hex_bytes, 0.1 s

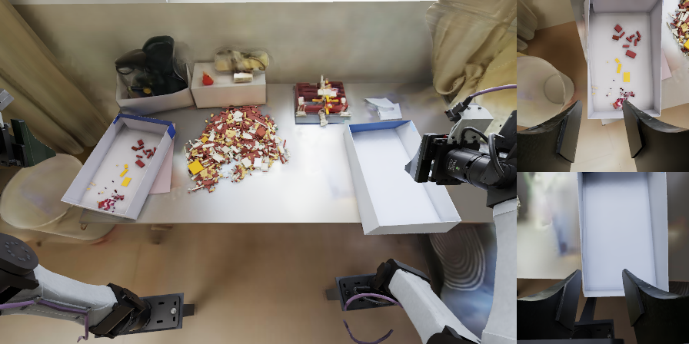R 376 488 279, -4 69 73, 100 2 3, 55. L -535 481 326, 18 67 72, 97 -1 -24, 54. Camera 719, -1 88 48, 100 1 0

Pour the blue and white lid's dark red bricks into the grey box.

8068018018008008005D58188037E88008008005D2
